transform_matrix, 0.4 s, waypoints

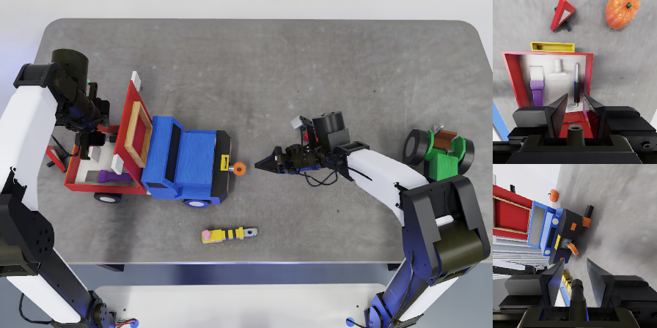R 337 -54 85, 7 86 -51, 30 -50 -81, 40. L 400 308 141, 17 -1 -99, 98 -4 17, 30. Camera 9 -5 835, 41 -1 -91, -1 -100 1
right matrix: 0.951 0.301 0.066 0.337 0.098 -0.500 0.861 -0.054 0.292 -0.812 -0.505 0.085; gripper: 0.040
left matrix: 0.036 0.985 0.169 0.400 0.999 -0.036 -0.006 0.308 0.000 0.169 -0.986 0.141; gripper: 0.030

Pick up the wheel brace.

right matrix: 0.952 0.299 0.066 0.337 0.098 -0.501 0.860 -0.054 0.290 -0.812 -0.506 0.085
left matrix: 0.034 0.985 0.172 0.412 0.999 -0.033 -0.009 0.307 -0.004 0.172 -0.985 0.084
